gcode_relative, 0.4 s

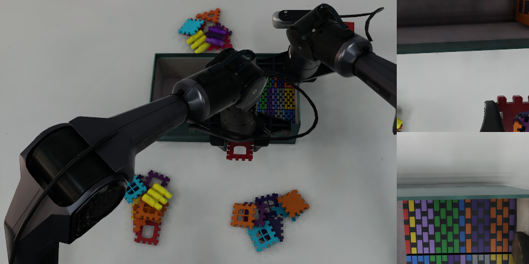R 447 -91 77, 23 -1 -97, -2 -100 0, 2. L 290 22 111, -2 -1 -100, -4 -100 1, 47. Camera -12 24 856, 40 9 -91, 3 -100 -8

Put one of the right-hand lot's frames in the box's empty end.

T1 G91 G1 X-1.7 Y1.0 Z1.0 A0.1 B0.2 C-0.2 S0.0
T2 G91 G1 X38.4 Y52.2 Z3.0 A0.2 B-1.1 C0.7 S35.2
